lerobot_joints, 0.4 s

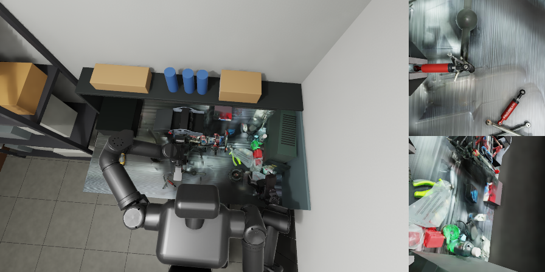R joints 53 -7 -41 -158 -23 49 31, 257 -326 222, 79 23 -57, 26 -97 -3, 107. L joints 82 141 45 -120 -23 0 -54, 304 128 84, 4 1 -100, -3 100 0, 10. Camera 65 -19 1357, 32 1 -95, 8 -100 2
{"right_j1.pos": 52.8, "right_j2.pos": -7.4, "right_j3.pos": -40.8, "right_j4.pos": -158.4, "right_j5.pos": -23.2, "right_j6.pos": 48.9, "right_j7.pos": 31.4, "right_grip.pos": 100, "left_j1.pos": 81.5, "left_j2.pos": 141.0, "left_j3.pos": 45.5, "left_j4.pos": -120.0, "left_j5.pos": -23.3, "left_j6.pos": -0.4, "left_j7.pos": -53.7, "left_grip.pos": 10}

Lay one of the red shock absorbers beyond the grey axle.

{"right_j1.pos": 52.8, "right_j2.pos": -7.4, "right_j3.pos": -40.8, "right_j4.pos": -158.4, "right_j5.pos": -23.2, "right_j6.pos": 48.9, "right_j7.pos": 31.4, "right_grip.pos": 100, "left_j1.pos": 83.1, "left_j2.pos": 148.7, "left_j3.pos": 48.2, "left_j4.pos": -109.0, "left_j5.pos": -21.3, "left_j6.pos": -5.5, "left_j7.pos": -51.7, "left_grip.pos": 0}
